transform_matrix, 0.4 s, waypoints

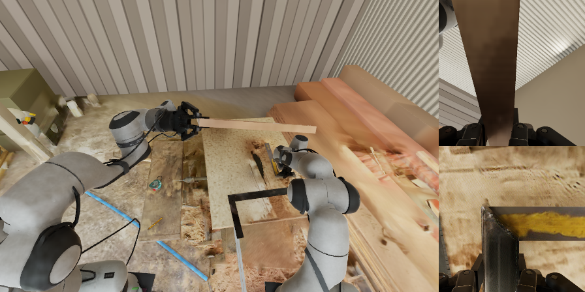R 680 -472 65, -2 1 -100, 99 11 -2, 37. L 402 21 729, -32 -90 29, 64 2 77, 25. Camera -49 -44 1112, 68 2 -74, 6 -100 2
right matrix: -0.111 0.994 -0.021 0.680 0.994 0.111 0.005 -0.472 0.008 -0.020 -1.000 0.065; gripper: 0.037
left matrix: 0.703 0.636 -0.319 0.402 -0.431 0.024 -0.902 0.021 -0.566 0.772 0.291 0.729; gripper: 0.025

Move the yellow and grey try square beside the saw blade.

right matrix: -0.125 0.991 -0.055 0.687 0.992 0.126 0.008 -0.475 0.015 -0.053 -0.998 0.033; gripper: 0.000
left matrix: 0.707 0.637 -0.308 0.412 -0.451 0.071 -0.890 0.028 -0.545 0.768 0.337 0.757; gripper: 0.000
